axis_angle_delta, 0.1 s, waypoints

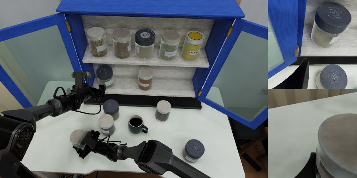R 270 288 67, 38 84 -38, 91 -41 0, 79. L 442 211 291, 80 -17 -58, -9 -98 17, 99. Camera -90 4 965, 62 2 -79, 4 -100 0

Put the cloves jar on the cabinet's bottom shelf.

right position: 0.0 0.0 5.0; rotation: -0.14 -0.28 -0.95 0.5; gripper: 6.8
left position: -2.9 3.3 4.0; rotation: 0.89 0.25 -0.38 11.5; gripper: 10.0
